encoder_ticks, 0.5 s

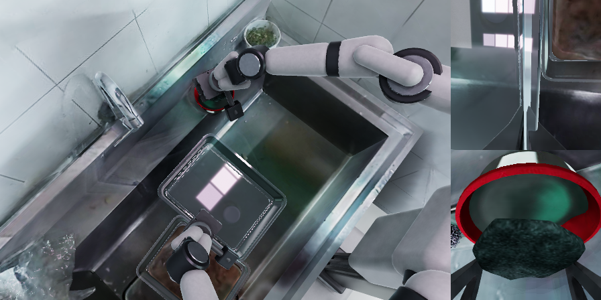R joints -86 -3 -101 -36 -21 -22 -45, 612 -46 306, 43 -17 -89, 35 94 -1, 72. L joints -57 73 -71 -105 -70 -42 -22, 381 271 233, 21 -15 -97, 1 99 -15, 2. Camera 291 272 1086, 20 -23 -95, -75 -66 0
1075,2012,898,1634,1814,1802,1537,72,1398,2883,1235,858,1249,1566,1801,2

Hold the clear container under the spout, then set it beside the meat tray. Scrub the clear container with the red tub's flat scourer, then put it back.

1119,1987,896,1665,1785,1822,1554,60,1448,2837,1218,876,1288,1589,1752,0
